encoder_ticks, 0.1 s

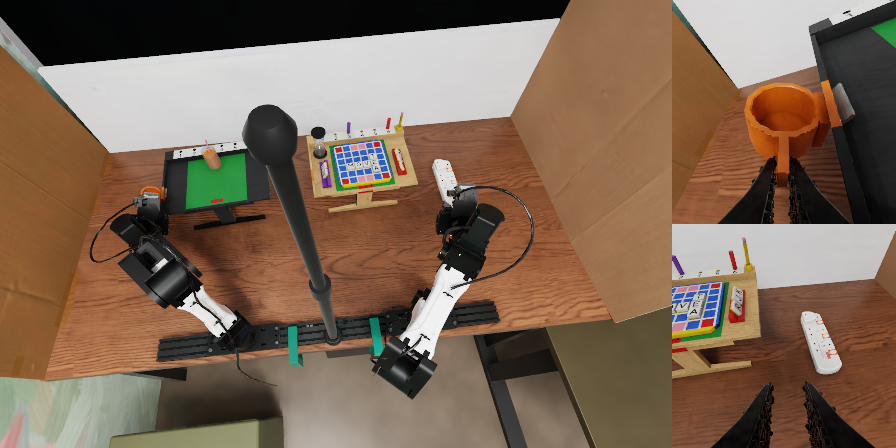R joints -40 37 37 -28 -31 -15, 245 -341 250, 91 -11 -41, -11 -99 1, 19. L joints 43 101 45 36 28 35, 393 517 153, 92 24 -30, 10 -90 -42, 6. Camera -194 -10 1011, 48 -3 -88, -10 -99 -2
1588,2466,2464,1731,1695,1881,19,2540,3201,2564,2459,2362,2443,6

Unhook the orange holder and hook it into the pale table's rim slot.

1588,2466,2464,1731,1695,1881,19,2539,3196,2559,2467,2357,2464,0
